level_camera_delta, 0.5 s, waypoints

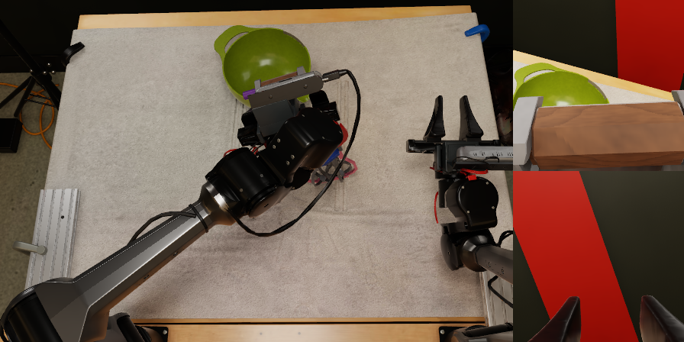R 272 742 406, 3 -26 97, 100 0 -3, 33. L 3 659 382, 2 44 90, 95 -28 12, 74. Camera 968, -6 93 37, 100 7 0

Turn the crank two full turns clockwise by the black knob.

R500500500500500500501 L402577519470466447459
